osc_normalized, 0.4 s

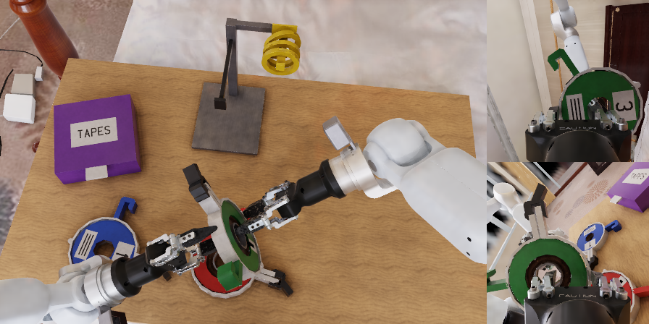R 420 22 269, -43 80 -42, 71 1 -71, 58. L 378 47 330, 42 -80 42, 9 -43 -90, 47. Camera 151 -32 1072, 44 7 -90, 17 -99 0

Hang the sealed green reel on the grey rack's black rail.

[0.027, -0.051, 0.030, -0.002, 0.001, 0.000, -0.20, -0.001, 0.002, 0.001, 0.000, 0.000, 0.000, 0.93]
